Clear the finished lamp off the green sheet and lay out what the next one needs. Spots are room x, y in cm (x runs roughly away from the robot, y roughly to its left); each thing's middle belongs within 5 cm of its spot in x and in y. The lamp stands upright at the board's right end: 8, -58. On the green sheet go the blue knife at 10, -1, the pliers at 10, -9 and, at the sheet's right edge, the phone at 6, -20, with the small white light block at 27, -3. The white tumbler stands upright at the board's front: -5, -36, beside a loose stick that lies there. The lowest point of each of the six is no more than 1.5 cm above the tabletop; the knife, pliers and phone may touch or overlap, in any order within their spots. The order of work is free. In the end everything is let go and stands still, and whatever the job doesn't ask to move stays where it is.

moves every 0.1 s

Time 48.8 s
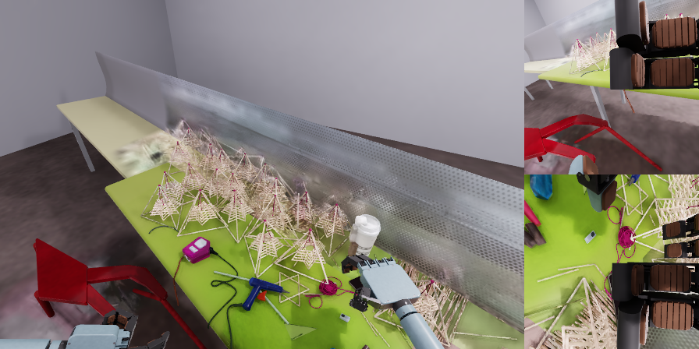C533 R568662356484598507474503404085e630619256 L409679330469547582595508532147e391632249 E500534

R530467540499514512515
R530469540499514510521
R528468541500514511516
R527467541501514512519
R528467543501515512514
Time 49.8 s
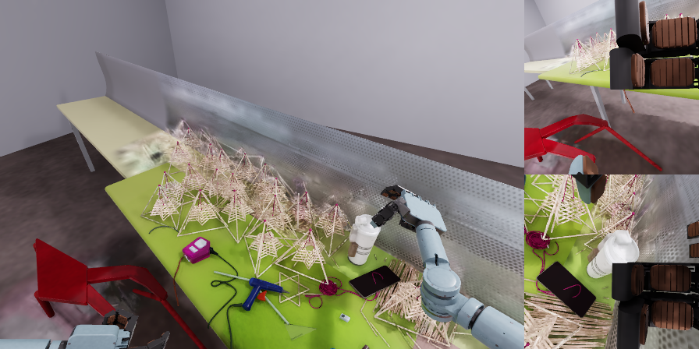C533 R595632396457587524435488425122e620615275 L409679330469547582595508532147e391632249 E500534

R501496504
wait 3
B504498500
B508495500
B512492500
B515490500
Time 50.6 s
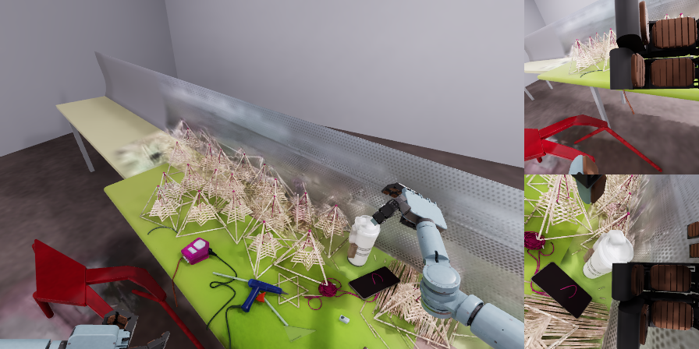C533 R596631397457587524435488425122e620615276 L409679331469547582595508532147e391632249 E500534

B515490500
B516490500
B512493500
R500500499 B508496500
R501500499
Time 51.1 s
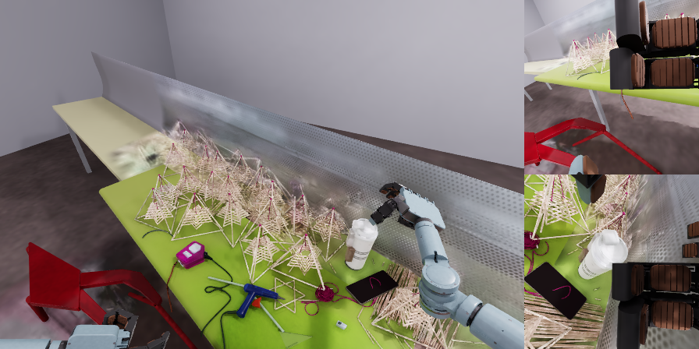C532 R593628393456587524435488425119e619612273 L408676329469547583595508531147e390629247 E500534

R502500499
hold
hold
hold
R501507500e501507499 L500506500e500507500
R501514499e501514499 L500513500e500514500
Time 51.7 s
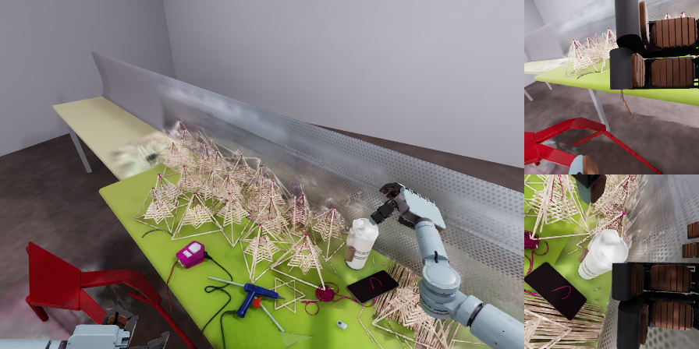C532 R593628393456587524435488425120e619613272 L408677329469547583595508531147e390630247 E500534

R502519499e501518499 L500518500e500518500
R509523501e502520500 L500521500e500520500
R504522501e501521500 L500520500e500522500
R513522503e502516501 L500517500e500518500
R504510500e503511501 L500510500e499514500
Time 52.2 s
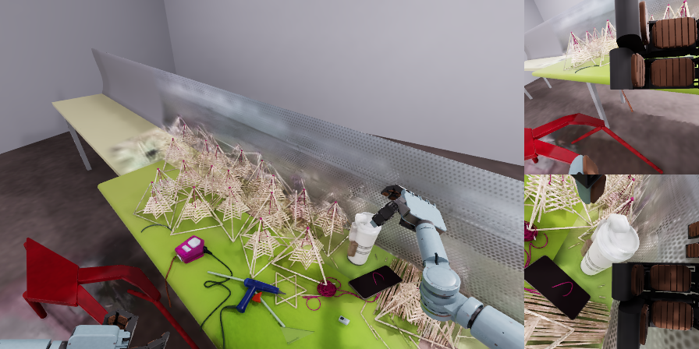C534 R595632392457587523435487425122e620614272 L409679328469547582595508532147e391631247 E500534

R500504500e501505500 L499504501e499506500
R500503500e500503500 L500503500e500504500
R500503500e501504500 L500503500e500505500
R500503500e501505501 L500503500e500506500
R500503500e500504500 L500503500e500504500
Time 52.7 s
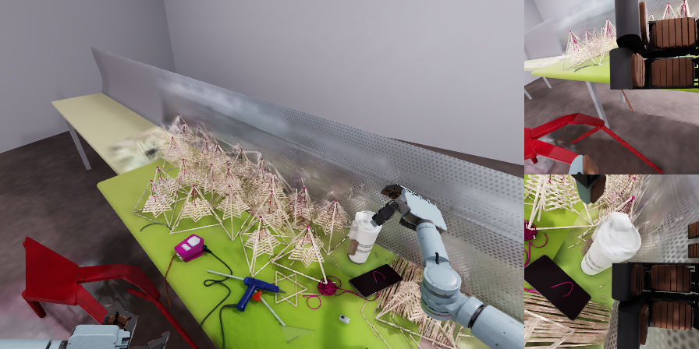C534 R593632393457587524434488426122e618616272 L407680329469547583595508531147e389633248 E500534

R500503500e500503500 L500503500e500503500
R500503500e501504500 L500503500e500504500
R500503500e501504501 L500503500e500505500
R500503500e502505501 L500503500e500506499
R500503500e501504500 L500503500e500505500
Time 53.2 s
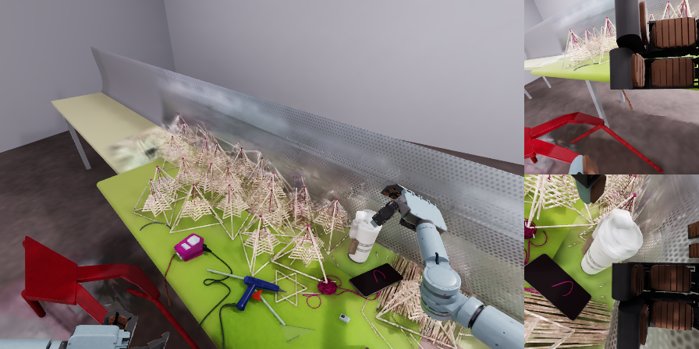C533 R596627398457587523435488425123e621610278 L410674333468547582594508532147e392627251 E500534

R500503500e500504500 L500503500e500504500
R500503500e500504500 L500503500e500505500
R500503500e501504501 L500502500e500506500
Re501503500 L500502500e500503500
Re500501500 Le500502500
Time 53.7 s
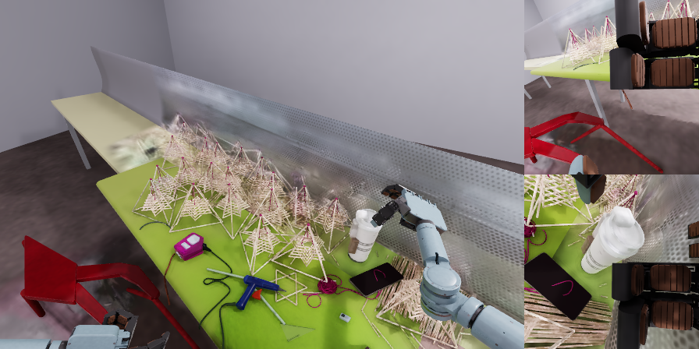C533 R596627398457587523435488425123e621610278 L410674333469547582595508532147e392627251 E500534

Re501501500 Le500502500
Re501501500 Le499502499
Re500501500 Le500502499
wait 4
R498518506500501499500
R496535511499502498500
R493543511499501497500
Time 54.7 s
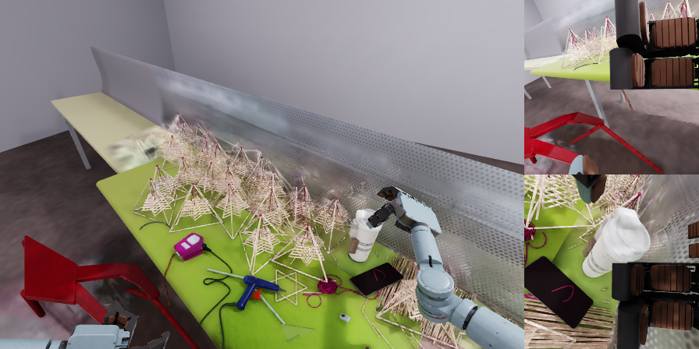C533 R593637396455586525435488425122e619615274 L410679328468547582594507532147e392632247 E500534

R500500500500500500500 B500500500
R500500500500500500500
R502519508502502503500
R499511498498501497500
R505504500500502496500
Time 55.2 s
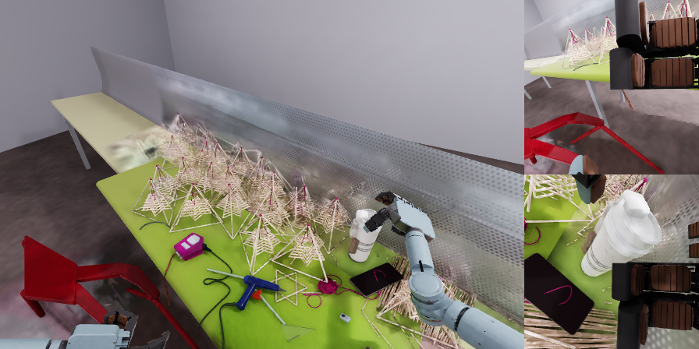C533 R593641396456586525434488426123e616615276 L409679328468547582594507532147e392632247 E500534

R501497499e502500499
R500498500
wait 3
R499501499
R498502499
R499502499
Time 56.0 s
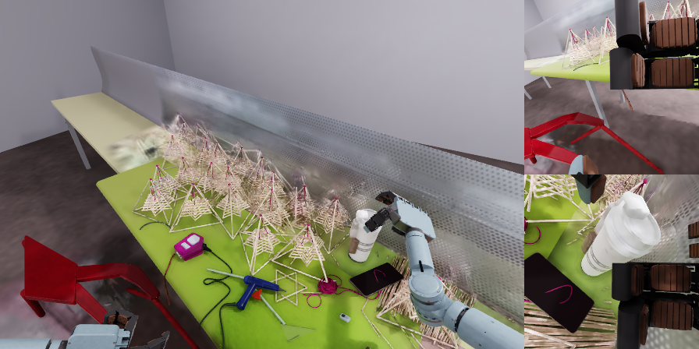C533 R593640396457586525434488426123e617615276 L409679328468547582594507532147e392632247 E500534

R499502500
R499502500
R499502499
R499502499500501500500
R499502499
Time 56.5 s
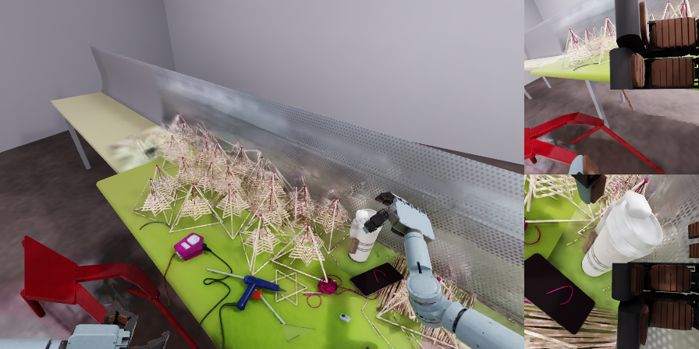C533 R592641396457586526433488427123e616616276 L409679328468547582594507532147e392632247 E500534

R498502499
R499502500499501500500
R499503500
R499503500500502500500
R500502500
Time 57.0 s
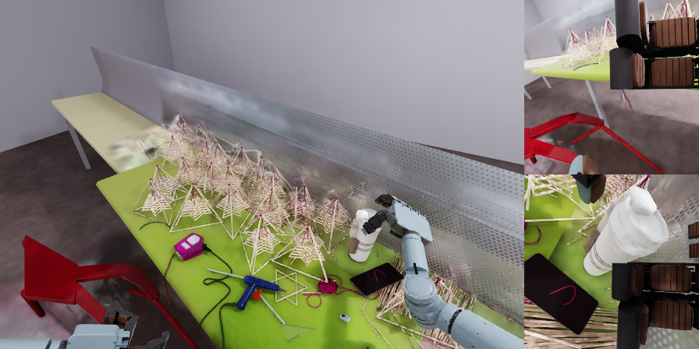C533 R592642396457587526431488428123e614616276 L409679328468547582594507532147e392632247 E500534

R499502501500501500500
R500503501500502499500
R499503500
hold
R500501500500501500495
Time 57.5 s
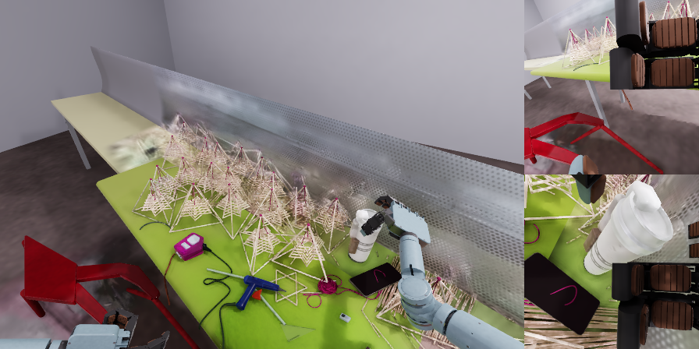C533 R592644395459587527430488430123e612616276 L409679328468547582594507532147e392632247 E500534

R500502500500502500495
R500503500499502500500
R500503501499502499500
R499502501
R499502500500502500500
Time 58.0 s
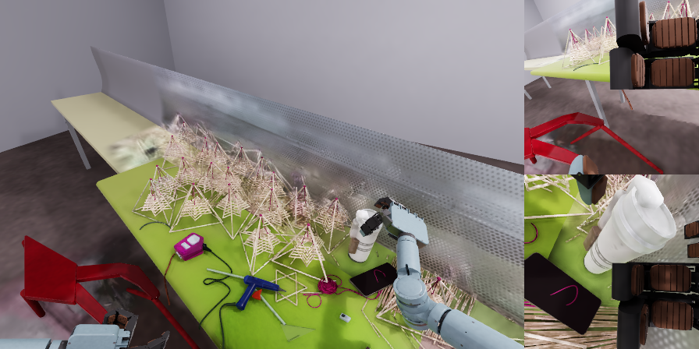C533 R591645396460588527428488432119e610616277 L409679328468547582594507532147e392632247 E500534

R500503500
R500502501500502500500
R500502501
R499502500500501499500
R500503500
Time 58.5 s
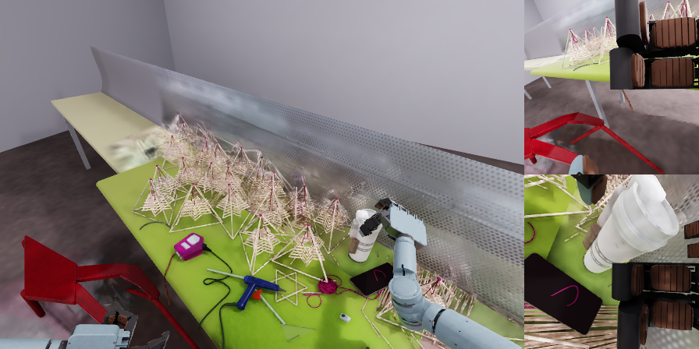C533 R592646396462588528426489434119e608616278 L409679328468547582594507532147e392632247 E500534

R500503501500502500500
R500502501
R499502500499502500500
R500503500
R499502501
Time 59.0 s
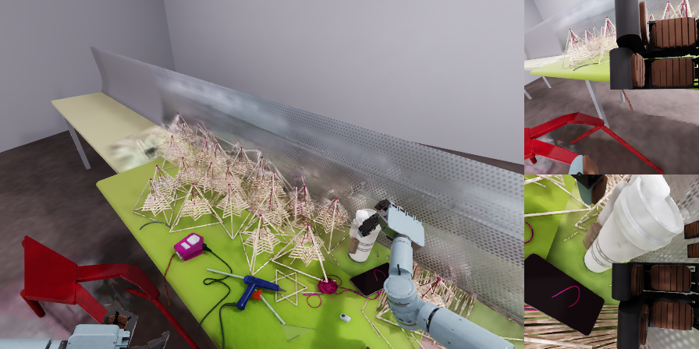C533 R591647396463588528424489436119e606616279 L409679328468547582594507532147e392632247 E500534

R500502500
R501502500500501499500
R500503501
R499503501
R500502500
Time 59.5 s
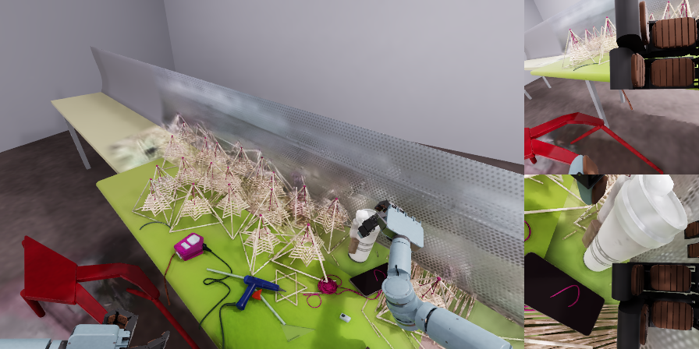C533 R592648397464589529423489437119e605616279 L409679328468547582594507532147e392632247 E500534

R500502500
R500503500500501500500
R500502500
R500502501
R500502501
